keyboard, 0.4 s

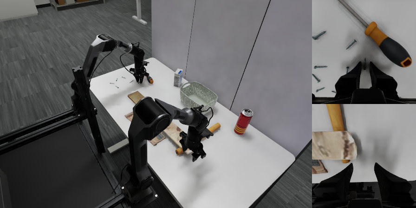R 158 767 523, -1 100 0, 57 0 -82, 56. L -108 827 1162, -1 100 0, 88 1 -47, 21. Camera 840, 0 67 74, 100 -1 0

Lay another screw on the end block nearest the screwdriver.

R> x1 L> r1 x21
